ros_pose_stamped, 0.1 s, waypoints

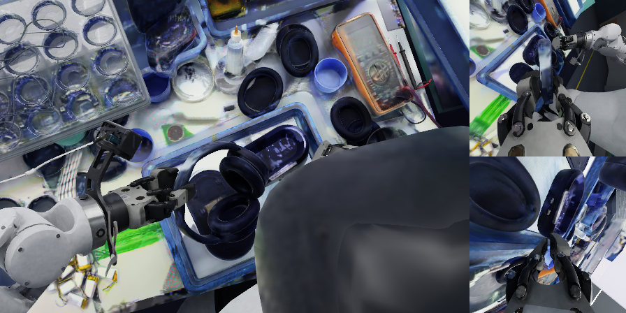R 311 -131 71, 43 54 -72, 51 52 69, 4. L 295 115 223, 19 -82 -55, -54 -55 63, 23. Camera 146 72 1029, 21 -6 -98, -26 -97 0
right_pose: {position: {x: 0.3112, y: -0.1315, z: 0.0714}, orientation: {x: 0.339, y: 0.865, z: 0.355, w: 0.107}}
right_gripper: {position: 0.0039}
left_pose: {position: {x: 0.2954, y: 0.1150, z: 0.2233}, orientation: {x: 0.854, y: -0.211, z: 0.215, w: 0.425}}
left_gripper: {position: 0.0230}

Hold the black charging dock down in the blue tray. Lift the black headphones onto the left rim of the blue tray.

right_pose: {position: {x: 0.3154, y: -0.1213, z: 0.0812}, orientation: {x: 0.359, y: 0.862, z: 0.346, w: 0.095}}
right_gripper: {position: 0.0087}
left_pose: {position: {x: 0.2847, y: 0.1296, z: 0.2123}, orientation: {x: 0.853, y: -0.165, z: 0.213, w: 0.446}}
left_gripper: {position: 0.0000}
